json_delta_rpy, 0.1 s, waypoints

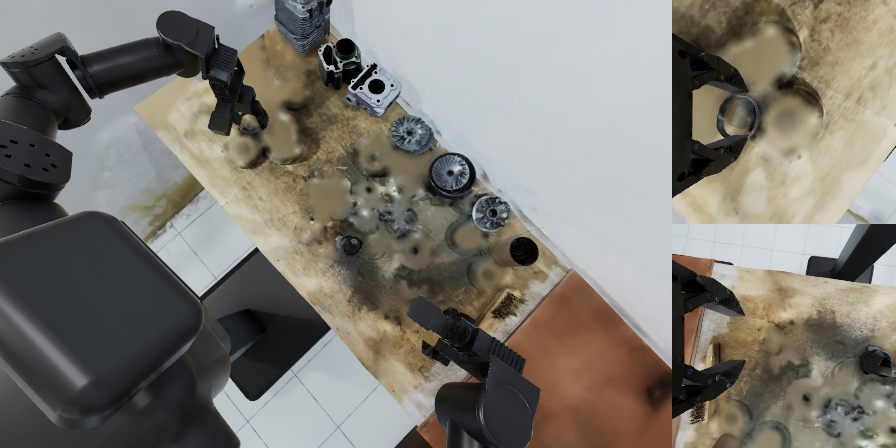R 348 -371 138, -1 0 -100, 98 21 0, 70. L 375 399 27, 0 -1 -100, -59 81 -1, 69. Camera 242 -123 912, 13 13 -98, 74 -67 1

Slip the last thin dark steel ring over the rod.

{"right": {"position": {"x": 0.0, "y": 1.0, "z": 0.1}, "rotation": {"roll": 0.0, "pitch": -0.1, "yaw": -0.1}}, "left": {"position": {"x": 1.1, "y": -41.3, "z": 37.4}, "rotation": {"roll": 0.4, "pitch": 0.1, "yaw": -0.2}, "grip": 0.45}}
